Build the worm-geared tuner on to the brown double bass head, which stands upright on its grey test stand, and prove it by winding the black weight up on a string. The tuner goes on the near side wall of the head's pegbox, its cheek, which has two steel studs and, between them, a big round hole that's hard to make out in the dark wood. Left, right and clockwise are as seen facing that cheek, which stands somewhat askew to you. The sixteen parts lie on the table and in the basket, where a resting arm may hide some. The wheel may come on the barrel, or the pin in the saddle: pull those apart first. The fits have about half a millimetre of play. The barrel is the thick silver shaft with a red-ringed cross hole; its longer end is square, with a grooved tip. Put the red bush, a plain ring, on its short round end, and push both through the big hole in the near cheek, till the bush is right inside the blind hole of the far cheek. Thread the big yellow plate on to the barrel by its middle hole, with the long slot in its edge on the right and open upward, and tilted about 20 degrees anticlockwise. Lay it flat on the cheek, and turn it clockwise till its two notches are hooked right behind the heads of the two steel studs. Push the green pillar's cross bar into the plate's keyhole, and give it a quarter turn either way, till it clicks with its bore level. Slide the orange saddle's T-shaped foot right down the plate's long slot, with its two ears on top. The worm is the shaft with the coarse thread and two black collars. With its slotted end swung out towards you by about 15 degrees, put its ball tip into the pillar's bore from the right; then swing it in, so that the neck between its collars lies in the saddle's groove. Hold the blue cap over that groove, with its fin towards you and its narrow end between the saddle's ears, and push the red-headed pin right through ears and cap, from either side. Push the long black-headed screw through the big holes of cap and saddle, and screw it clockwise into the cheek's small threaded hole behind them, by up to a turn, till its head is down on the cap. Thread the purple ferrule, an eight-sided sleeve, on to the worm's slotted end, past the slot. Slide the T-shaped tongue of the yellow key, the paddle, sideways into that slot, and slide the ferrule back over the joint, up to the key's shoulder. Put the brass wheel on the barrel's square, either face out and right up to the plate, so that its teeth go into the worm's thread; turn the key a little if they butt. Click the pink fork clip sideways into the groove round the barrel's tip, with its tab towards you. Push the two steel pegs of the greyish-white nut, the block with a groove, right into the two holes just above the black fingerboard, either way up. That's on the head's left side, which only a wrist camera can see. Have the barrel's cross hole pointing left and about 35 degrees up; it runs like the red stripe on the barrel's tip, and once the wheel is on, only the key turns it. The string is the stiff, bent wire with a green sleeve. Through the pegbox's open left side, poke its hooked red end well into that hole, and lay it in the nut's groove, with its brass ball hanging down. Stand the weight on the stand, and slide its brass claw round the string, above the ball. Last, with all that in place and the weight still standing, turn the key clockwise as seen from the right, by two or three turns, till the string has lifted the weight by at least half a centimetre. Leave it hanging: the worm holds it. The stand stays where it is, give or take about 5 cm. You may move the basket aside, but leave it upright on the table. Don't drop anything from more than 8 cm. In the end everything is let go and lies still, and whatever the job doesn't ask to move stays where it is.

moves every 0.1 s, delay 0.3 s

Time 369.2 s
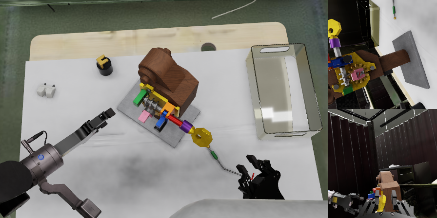C571 R539673283445451568572513568023e586653181 L463698315567541562454588492061e387611234

L472508520498507517500
L473508520498508516500
L474508520497508516500
L473509521497508517500
L474508521497508517500
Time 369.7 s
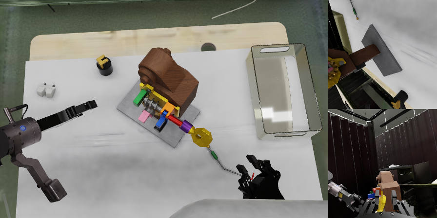C571 R539673283445451568572513568023e586653181 L448705324558566547426567496061e388609238

L474509520497508516500
L475508520497508516500
L474509520497508517500
L475509520497508516500e510509521
L474510519496508516500e512509522
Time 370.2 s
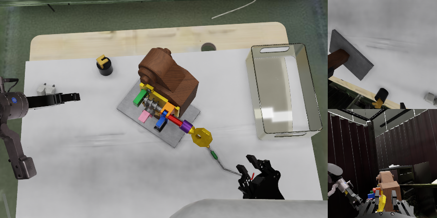C571 R539673283445451568572513568023e586653181 L434710333541585533409542505061e391611247

L475511518496507516500
L476510518497507516500
L478509516497507514500
L485506511498505510500
L490508508499503506500
